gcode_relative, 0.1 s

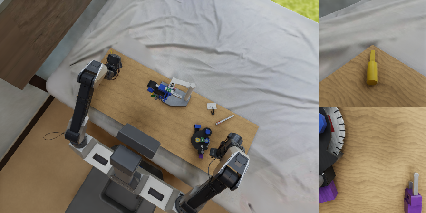R 273 -392 121, -21 -7 -98, 20 -98 3, 44. L 500 478 60, 52 47 -71, 68 -74 1, 35. Camera 148 -81 1229, 20 11 -97, 49 -87 0

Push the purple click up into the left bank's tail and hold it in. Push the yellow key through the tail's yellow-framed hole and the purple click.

T1 G91 G1 X-3.2 Y-19.2 Z-7.1 A0.2 B2.6 C1.6 S43.6
T2 G91 G1 X-0.1 Y-0.3 Z-0.2 A0.0 B0.0 C0.0 S34.9
